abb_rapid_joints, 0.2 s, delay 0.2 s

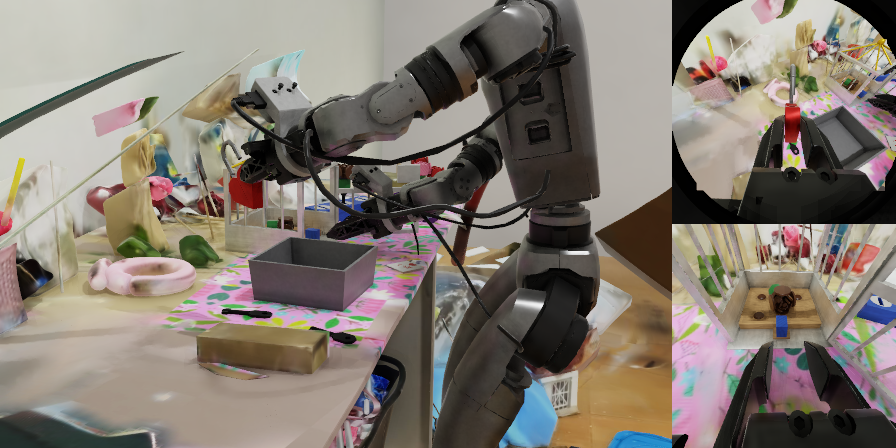R joints -21 -5 58 24 31 -15 -58, 278 -39 30, 91 -11 -40, -12 -99 1, 34. L joints 10 93 -12 20 -82 -16 -45, 284 314 186, 77 -49 -42, -54 -84 0, 16. Camera -66 1226 368, 26 -94 -24, -96 -26 0
T_ROB_R: MoveAbsJ [-20.7,-5.0,57.7,23.6,30.8,-15.4,-58.4], vmax, fine, tool0;
T_ROB_R: g_MoveTo 33.6;
T_ROB_L: MoveAbsJ [9.7,93.4,-12.0,19.7,-82.2,-16.3,-44.6], vmax, fine, tool0;
T_ROB_L: g_MoveTo 16.0;

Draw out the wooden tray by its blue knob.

T_ROB_R: MoveAbsJ [-21.7,-4.7,57.8,23.8,30.4,-15.6,-58.3], vmax, fine, tool0;
T_ROB_R: g_MoveTo 34.6;
T_ROB_L: g_MoveTo 0.0;
